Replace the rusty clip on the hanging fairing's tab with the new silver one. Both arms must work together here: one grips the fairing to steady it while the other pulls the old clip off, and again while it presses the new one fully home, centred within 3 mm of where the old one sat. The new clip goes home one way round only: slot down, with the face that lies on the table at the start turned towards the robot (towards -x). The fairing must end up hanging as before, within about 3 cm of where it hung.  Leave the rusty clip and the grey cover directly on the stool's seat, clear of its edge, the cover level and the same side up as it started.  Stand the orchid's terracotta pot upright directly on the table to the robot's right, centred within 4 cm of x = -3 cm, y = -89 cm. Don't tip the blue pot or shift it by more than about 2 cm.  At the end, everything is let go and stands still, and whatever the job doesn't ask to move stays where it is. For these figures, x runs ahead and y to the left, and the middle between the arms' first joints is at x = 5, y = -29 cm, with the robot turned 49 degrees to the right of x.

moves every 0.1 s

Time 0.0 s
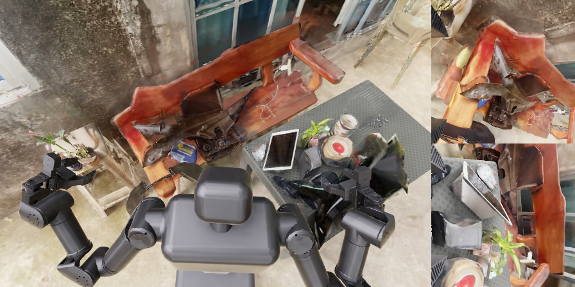C561 R624746357475558578594496533095e607751249 L374748363538560570586504450095e400753268

R486502504501497503500 L511501507498505501500
R472503508502493505500 L523501513496511502500
R451505515503489509493 L540502523493519504489e475473506
R438507519504486511493 L551504529490524505489e467463513
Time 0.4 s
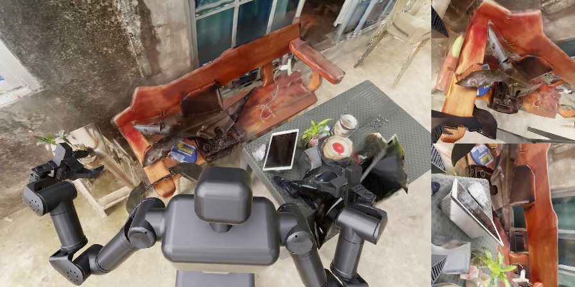C561 R610748361461552576590504543092e605755252 L386748370548566558575503434091e393746272

R432508520504484512489 L554507529488526506484
R431507519504483511492 L554507530489526505488
R431508517504483509490e498509513 L552506530490525504486
R430509515503482508493e501506513 L551506529490524505491e474444546
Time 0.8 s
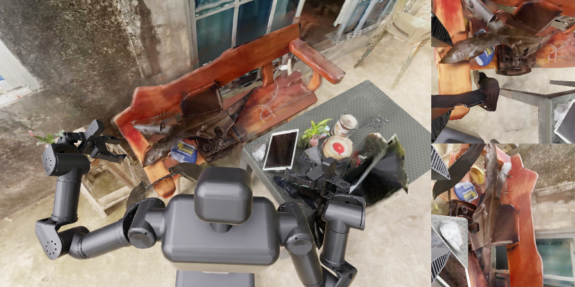C561 R582751369437541567576513564081e603760258 L409750383559576527545496411074e382730287

R430510512502481506489 L546510522490520507487e480441542
R431510512503481505492 L540516514490516509491
R432511511503481503488 L534522503491510511487
R431512509502481502492 L528525495493505513491
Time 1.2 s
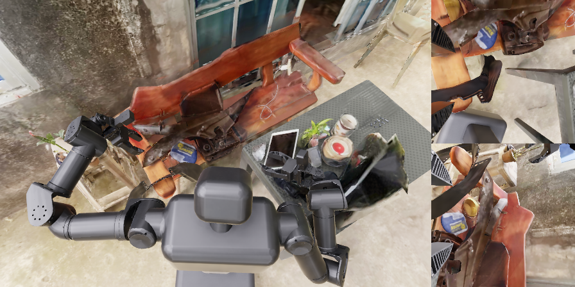C561 R554756375420534549555513582070e606763269 L425756388551586506528490405061e377710301

R430511508502481501488 L523532480494499515487
R430511508502480501492 L517539470495493517491
R432512508503479500489 L514543461497489518488
R434513508503479499492 L510545455498487520491
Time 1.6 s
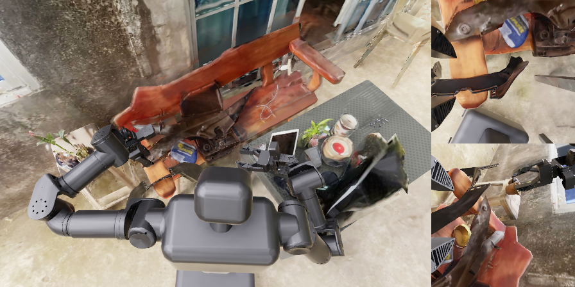C561 R526760379409533525530510595058e609764289 L430772376527596507544494410048e377706304

R436513506503478498490 L509536461498490516491
R438513506503476496493 L503526470499492514494
R440513506504475495491 L499514483499496508500
R442513507504475494493 L498506493499499504500e502491506
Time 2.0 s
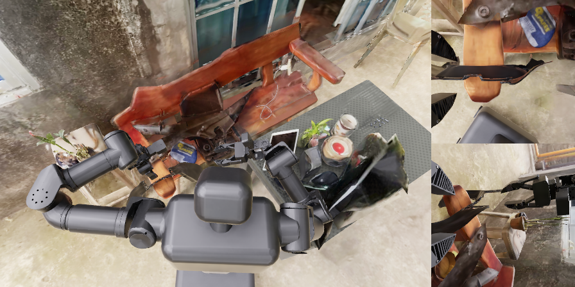C561 R501766381407537494496504600048e602763316 L432781366513599507552500414041e378699308

R444515506504474493492
R445515506505474492495
R447516507505474491493
R447516507505474491495
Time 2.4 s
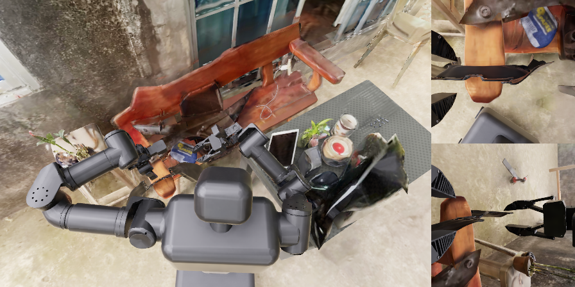C561 R478772383421549463458500591041e583756340 L432781366512599507552500415041e378698309

R459513506504480493494
R470510505502485494500
R486507505501493497500e482480517
R496502503e499489509
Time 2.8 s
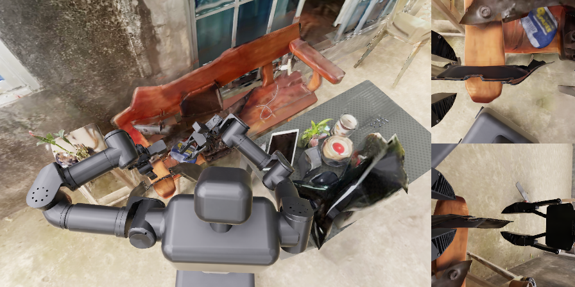C561 R467774385431554451442500582037e568747351 L432781366512599508552500415041e378698309

R504504502
hold
hold
hold
R494503497 L502508501499500501493
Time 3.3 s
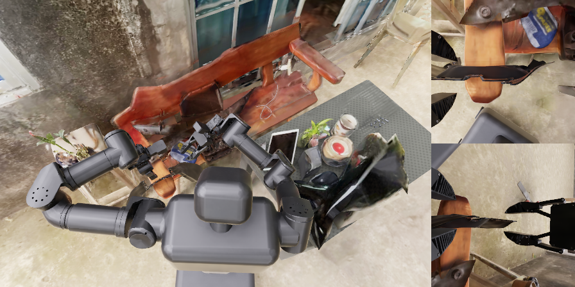C561 R467775385431554452442500582037e569746351 L432782367512599508552501415040e379697311

R488507494 L503516502498500503493
R480512490500499499495 L504528500495500505482
R475516488500500499495e487497502 L505537501494500507485
R476516487499500500492e489497502 L503535499495500506485
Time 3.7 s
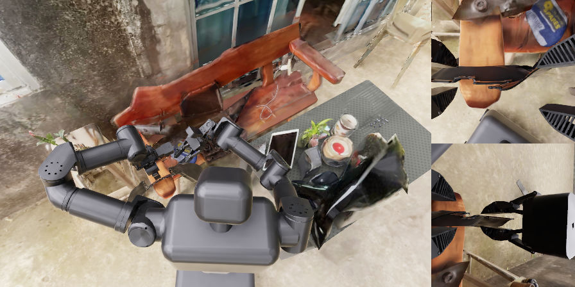C561 R459780381431554452442500582033e564747351 L434792368504600503552501415024e384688323

R482515489500499499494 L503529498496500504491
R484513490500500499493 L502522499498500502495
R486512490500500500495 L500518499
R491511492500500500494 L500517499
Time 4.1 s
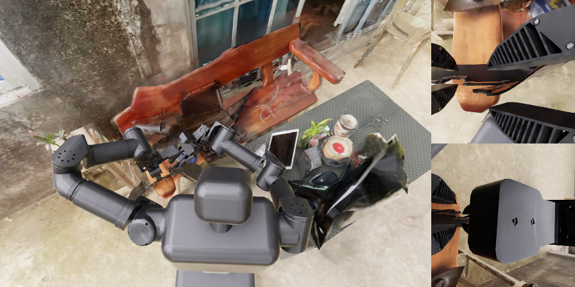C561 R452784377432554451442500581026e561747351 L435801369502600502552500415018e388689330

R493508494e499495503 L500517498
R496504497e501492506 L499514498
R501503501 L499510498
R501501501 L500505499
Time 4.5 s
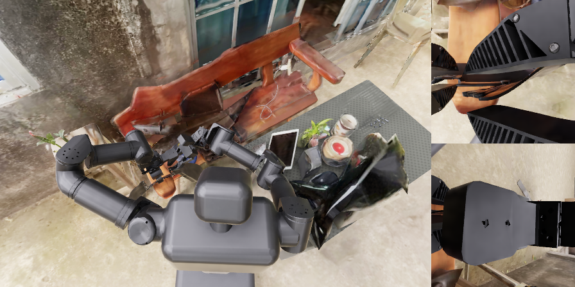C561 R451786375432554451442500581023e561746352 L435806368502600501552500415018e388690332

L500502499
R500500501500500500478 L500501499500500500483
R500500501500500500478 L500501499500500500483
R500500501500500500486 L500501499500500500490
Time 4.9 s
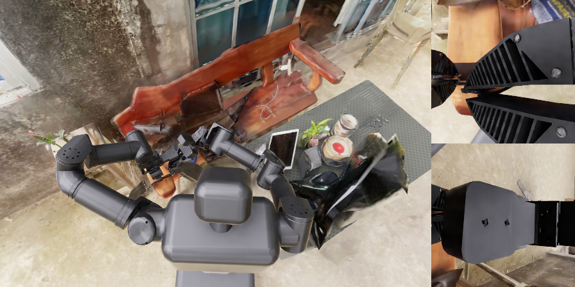C561 R451786376432554451442500581006e561746352 L435806368501600502552501415005e388690332

R500500500500500500495
R500500500500500500495
R500500500500500500495
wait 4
L500499499
L500497499
L500493499
L500490499
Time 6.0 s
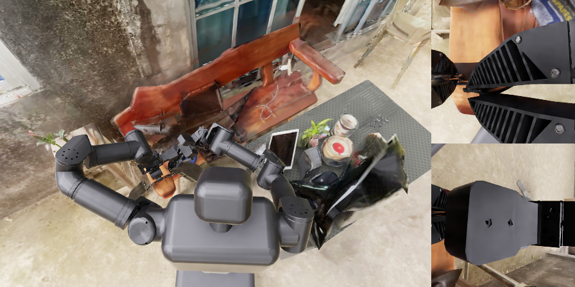C561 R451786375432554451442500581006e560746352 L435805368501600501552500415005e388690332

L501485500
L501481501
L501482502
L501486502
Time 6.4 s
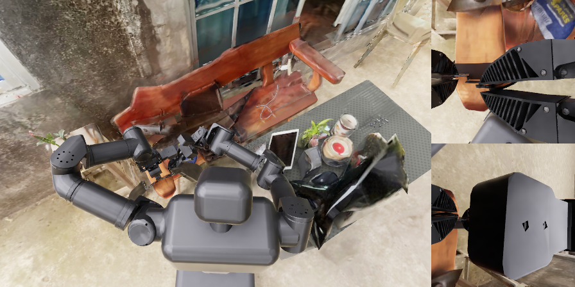C561 R451786375432554451442500581006e560746352 L435798368501600501552500415005e387688329

L501493501
L501497501
hold
hold
R500500501500500500514 L500490501501499498496
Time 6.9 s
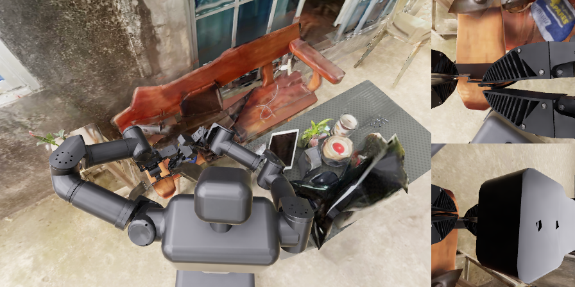C561 R451786376432554451442500581006e560746352 L435797368502600501552500415005e386688327

L500482502503499495496
R500500500500500500515 L497471505506498493496
R499499499500500500508 L495464503507496491496
R505495503500500500517e506491507 L488466507509492491496
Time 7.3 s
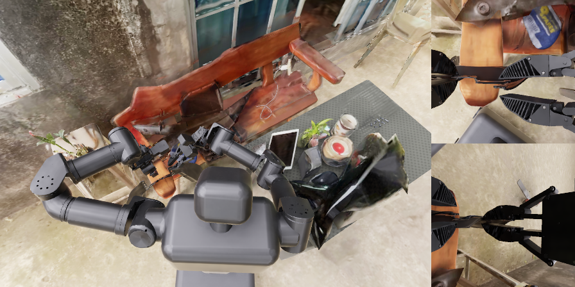C561 R451785376431554451442500582022e561745352 L432785369512599508557500418005e379697312

R510491507500500500514e511488509 L481471508509488491496
R523484515501500499520 L473476508510485492496
R531477517501500499514 L468479509511483492496
R544474516503504498520 L465483505509482493496
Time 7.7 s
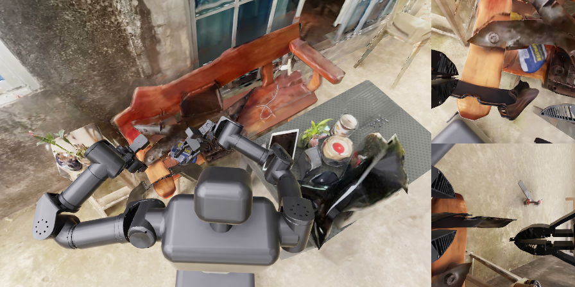C561 R462779382432556453444500583043e571740354 L421776372520595525573502432005e378720292

R551473509505506497514 L461485504508481494496e506515462
R558473503507507496521 L459487505508480494496
R560471500508508495515 L459488505508480495496
R562472499508508495521 L458489504508479496496
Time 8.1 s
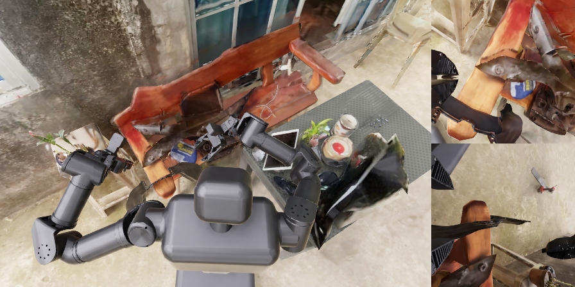C561 R487768384431565467454496589065e596735350 L405770374518589542590502456005e381727279

R561472499508508496515 L458490504508478497496
R562475501507511496519e552488469 L457493503507478498496
R562476502506513497513e549489464 L457494503507478498496
R563480503504516499514 L457496503507477498496
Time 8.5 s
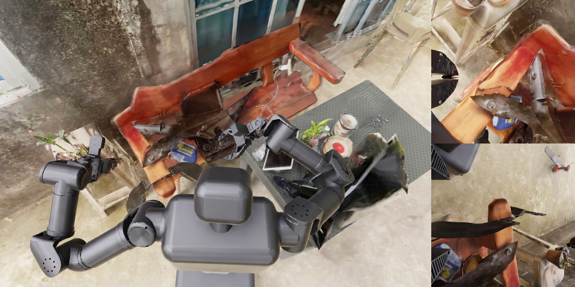C561 R514758386430570486470489595085e618728337 L387768376505584555599503487005e384731273

R564483506503519500509 L456497502507476499496
R565487508502522501508 L457498502507476499496
R565489511501525503505 L458499502506476499496e504497485
R566492513499528504500e531471440 L458500502506476499496e501487481
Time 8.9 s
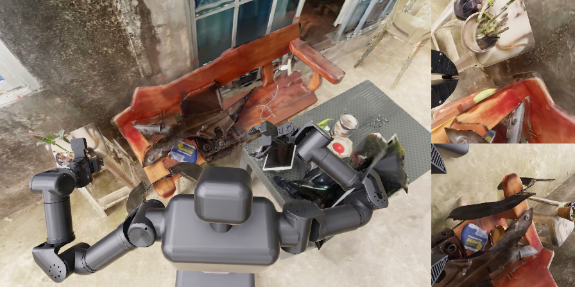C561 R541752390428568513506487599094e635716314 L369766378485577562597502522005e387735270

R566493513498530505500e524458440 L455504497504476500496
R566495512498530506500 L466504497503481500496
R568497513497530505500 L477503499503487500496
R570504509494531502500 L489501500502494500496
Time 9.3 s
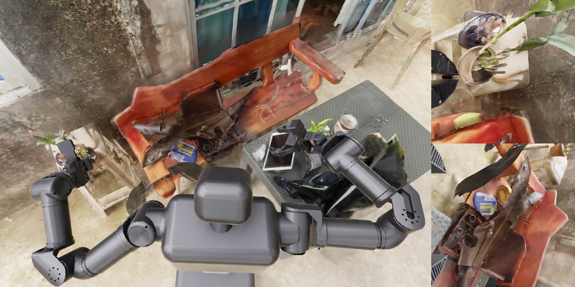C561 R569748396435562543549492587094e640693293 L357767377470574560589500545005e388735267

R568508503492531500500 L496502500e499495497
R564512494488531497500 Le498493497
R561513489485531495500
R558517482482530492500e489471494
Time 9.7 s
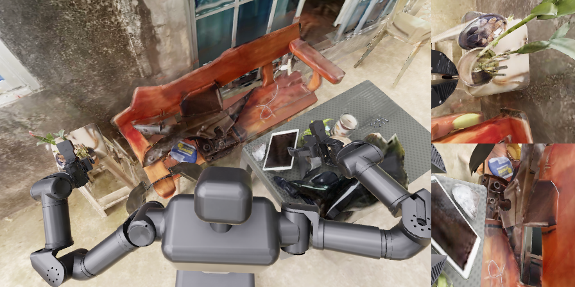C561 R596754393462574555584502555094e636676284 L356767377469574560589500546005e388734266

R557519479479529491500e490475504
R557521478479528491500
R556521480480527491500
R547526485486519494500
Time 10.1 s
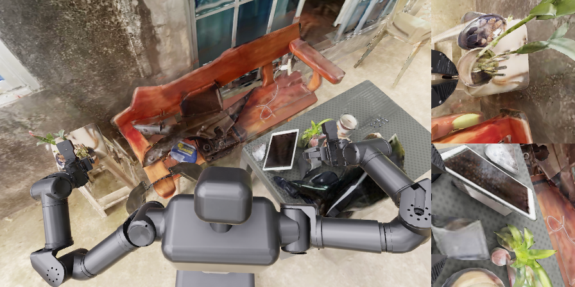C561 R619762385492591541599501517094e634669288 L356767377469574560589500546005e388734266

R539531491492510497500
R527529493495505499500
R518523496
R508512499
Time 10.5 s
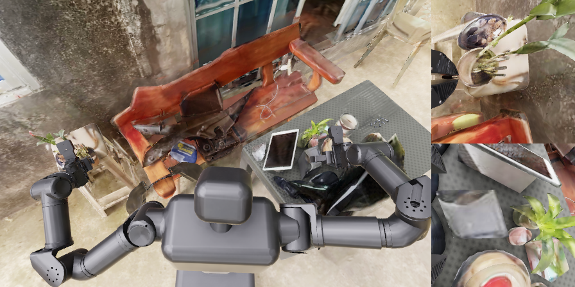C561 R629772383496593536599500511094e635672292 L356767377469574560589500546005e388734266

R503505498
hold
hold
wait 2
R499506505 L509504501500494500496
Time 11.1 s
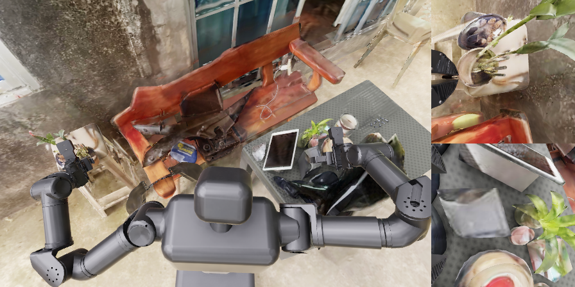C561 R629773383496593536599500510094e635674292 L356767377467574559588500548005e388735267

R499512511 L517509503501488501496
R497522515 L529519508502483501496
R497528519 L535522511502478501496
R497531513 L529526519502482500496
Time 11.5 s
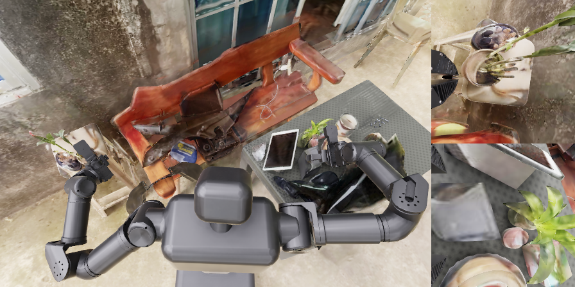C561 R629782389496593536599500510094e638683298 L365773381449571549570501571005e390740270

R499530507 L514526526502485500496
R499529502 L497525531501487500496e489500538
R499527500 L489526535500489500496e487494542
R499525499 L481526535500489501496
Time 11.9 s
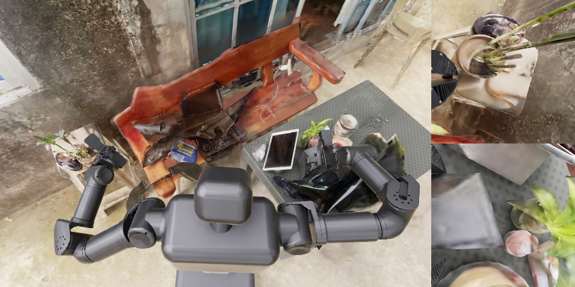C561 R629793391496593536599500510094e640692301 L363783394440569540555500583005e387742285

R500523499e502516502 L480526536500490501496
R500522498e501512503 L479525537500490501496
R500521498 L478523538501489501496
R500517498 L480523536501490501496
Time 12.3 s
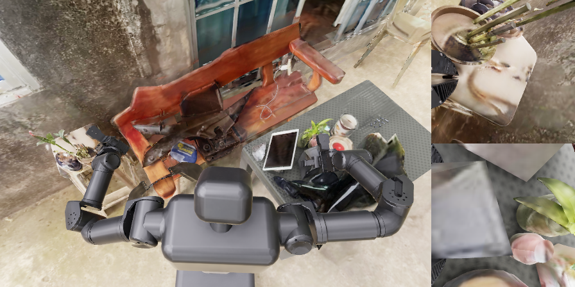C561 R628801391496593536599500510094e640695303 L353793408433567531542500591005e390746303

R500514497 L483522534501491500496
R500507498 L487519524501494500496
R500502499 L491516514500497500496
L493516506
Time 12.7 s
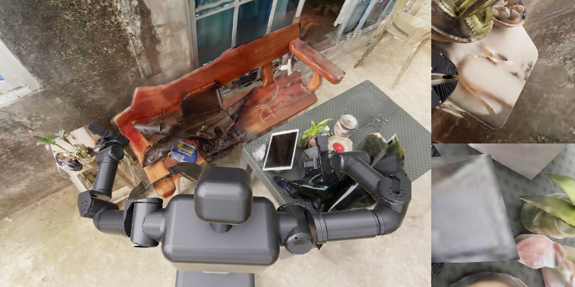C561 R629803390496593536599500510094e640695304 L348800417430567527535500594005e396750315

L494516504
L494516502
L495516501
L496513501
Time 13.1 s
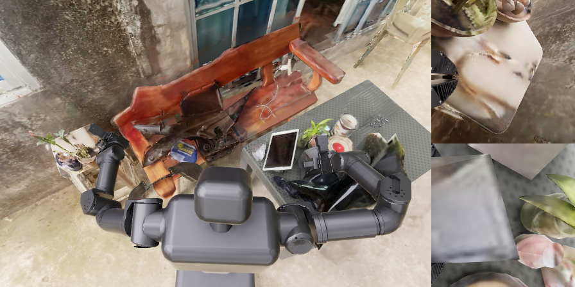C561 R629803390496593535599500510094e640695304 L346806418430567527535500594005e398751317

L497510501
L499505501
L501503500
R500500500500500500476 L501502500500500500514
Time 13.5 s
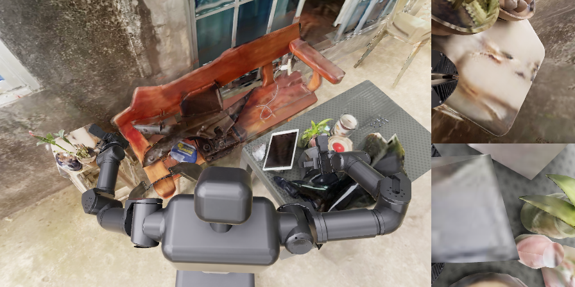C561 R629803390496593535599500510094e640695304 L345808418430567526535500594006e398751318

R500500500500500500476 L501501500500500500512
R500501499500500500478 L501502500500500499510
R500501499500500500478 L501502500
R500501499500500500478
